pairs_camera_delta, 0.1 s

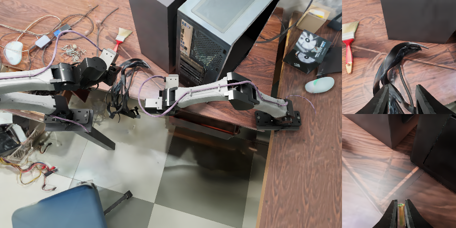R 3 -110 1010, 3 -49 87, 100 1 -3, 7. L -227 -193 910, 44 -43 79, 83 53 -17, 26. Camera 979, -1 -30 -95

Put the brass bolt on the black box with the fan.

R: position x=-1 y=-1 z=+4 rotation rx=+0.1 ry=+0.0 rz=+0.0 grip=-4 | L: position x=+0 y=+0 z=+0 grip=+1
